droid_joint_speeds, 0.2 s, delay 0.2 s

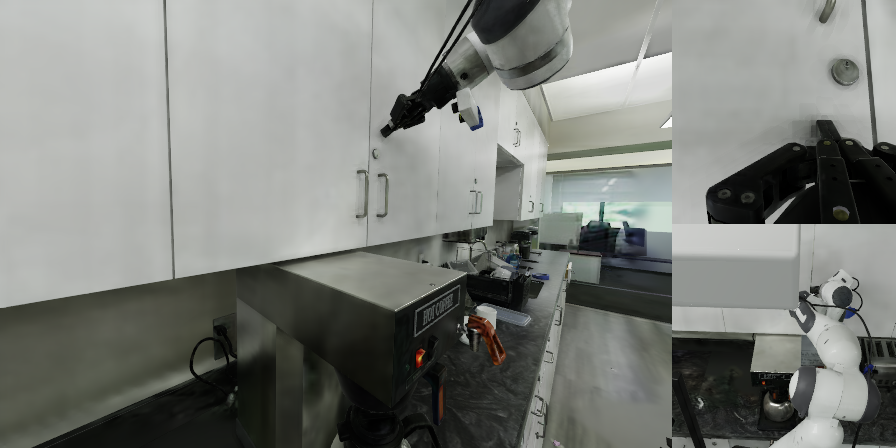R joints 46 -22 -43 -131 12 173 -31, 650 4 740, 84 24 -49, -27 96 1, 0. Camera 232 460 551, 81 -59 -7, -59 -81 1

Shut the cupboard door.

[-0.45, -0.44, 0.33, -0.51, -0.14, 0.02, 0.07, 0.40]
